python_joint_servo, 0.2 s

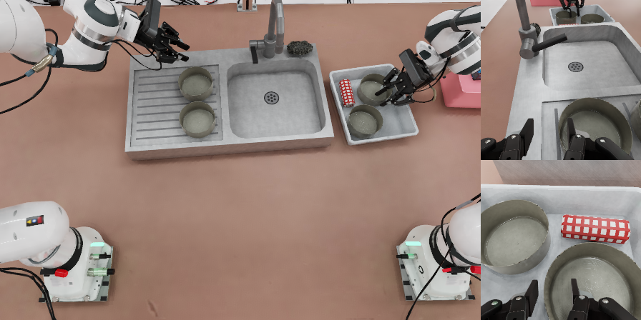R joints -1 32 -6 -118 48 122 -146, 520 -461 39, -14 61 -78, 97 23 0, 43. L joints 13 32 -31 -109 -51 136 117, 612 217 179, 0 -77 -63, -100 2 -2, 43. Camera -99 33 1037, 36 1 -93, 0 -100 -1
right.servo_j([-0.024, 0.561, -0.100, -2.054, 0.835, 2.135, -2.543])
right.gripper.move(0.043)
left.servo_j([0.221, 0.554, -0.544, -1.898, -0.882, 2.375, 2.037])
left.gripper.move(0.043)

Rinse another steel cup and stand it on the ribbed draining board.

right.servo_j([-0.015, 0.554, -0.094, -2.080, 0.837, 2.162, -2.546])
right.gripper.move(0.042)
left.servo_j([0.244, 0.495, -0.545, -1.941, -0.884, 2.336, 2.015])
